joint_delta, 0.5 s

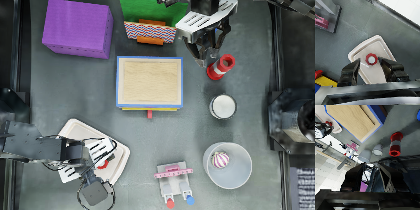R joints -37 21 -14 27 112 12, 144 -132 214, -62 -12 -78, 58 -73 -35, 35. L joints -12 3 42 -26 32 65, -119 144 36, -30 -20 -93, -53 85 -1, 60. Camera -5 -1 700, 8 -3 -100, 0 -100 3

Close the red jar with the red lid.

R487393726765383738501 L490503507509496486461
